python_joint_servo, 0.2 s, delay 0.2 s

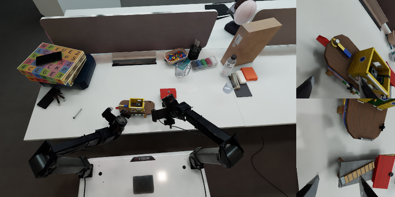R joints 31 75 53 -41 2 -65, 268 -156 113, 37 20 -91, 92 4 39, 57. L joints -53 76 35 0 -37 -76, 283 99 110, 82 -11 -56, 33 -71 62, 62. Camera -124 -36 981, 50 -3 -87, -7 -100 -1
right.servo_j([0.539, 1.301, 0.916, -0.724, 0.040, -1.129])
right.gripper.move(0.057)
left.servo_j([-0.927, 1.324, 0.603, 0.006, -0.647, -1.322])
left.gripper.move(0.062)

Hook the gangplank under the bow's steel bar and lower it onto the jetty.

right.servo_j([0.462, 1.577, 1.204, -0.979, 0.038, -1.819])
right.gripper.move(0.036)
left.servo_j([-0.582, 1.096, 0.596, -0.192, -0.281, -0.498])
left.gripper.move(0.087)
